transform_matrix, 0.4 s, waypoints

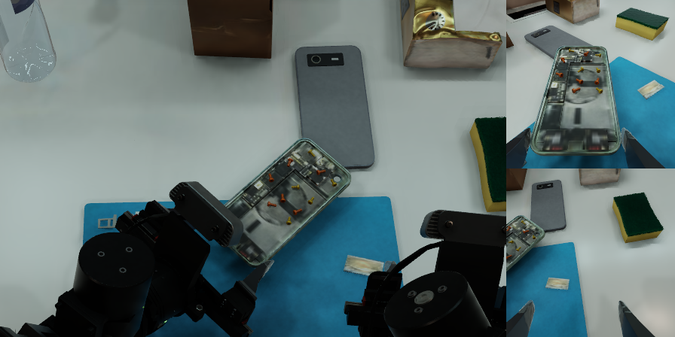R 285 -179 120, 76 -6 -65, -11 -99 -5, 69. L 352 -1 47, 64 -65 -41, -71 -70 0, 73. Camera 3 0 860, 47 -2 -88, -1 -100 2
right matrix: 0.643 -0.113 0.757 0.285 -0.109 -0.993 -0.055 -0.179 0.758 -0.047 -0.651 0.120; gripper: 0.069
left matrix: 0.290 -0.714 0.637 0.352 -0.295 -0.700 -0.651 -0.001 0.911 0.001 -0.413 0.047; gripper: 0.073

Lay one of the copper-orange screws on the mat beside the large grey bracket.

right matrix: 0.794 -0.133 0.594 0.293 -0.121 -0.991 -0.061 -0.142 0.596 -0.023 -0.802 0.103; gripper: 0.047
left matrix: 0.209 -0.859 0.468 0.307 -0.358 -0.513 -0.780 0.027 0.910 -0.004 -0.414 0.043; gripper: 0.061
